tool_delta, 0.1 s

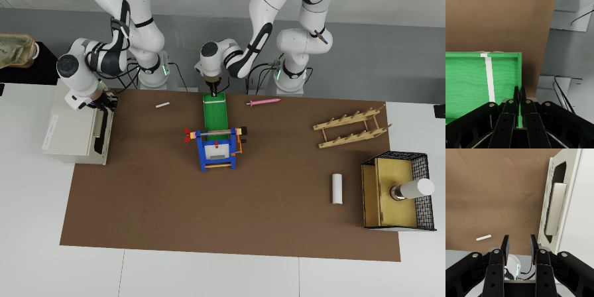R -480 1151 495, 0 100 0, -100 0 -3, 32. L -49 1391 683, 1 100 -7, -8 7 99, 5. Camera 1449, 0 96 27, 100 0 0

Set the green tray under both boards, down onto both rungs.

R500500500500500500501 L506484502496501500495
